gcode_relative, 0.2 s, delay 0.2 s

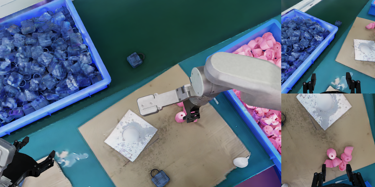R 355 -201 103, 10 9 -99, 97 -21 8, 46. L 416 188 142, 49 -66 -57, -80 -59 0, 70. Camera 169 26 1011, 29 -14 -95, -45 -89 0

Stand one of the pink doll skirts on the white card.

T1 G91 G1 X-0.7 Y2.0 Z-3.1 A-1.8 B1.3 C2.6 S44.6
T2 G91 G1 X-2.1 Y-1.9 Z0.1 A0.3 B0.0 C-2.1 S70.0
